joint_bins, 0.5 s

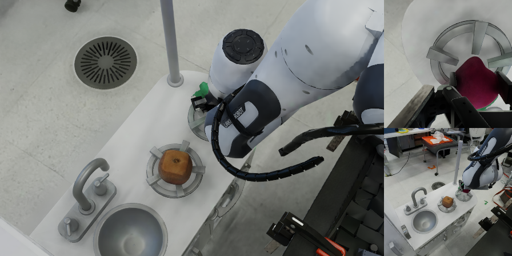R joints 5 79 -9 -89 18 176 21, 621 -78 74, 16 -11 -98, 57 82 0, 52. Camera 363 382 1061, 25 -35 -90, -81 -59 0

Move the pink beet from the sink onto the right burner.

128 135 128 136 128 128 129 33
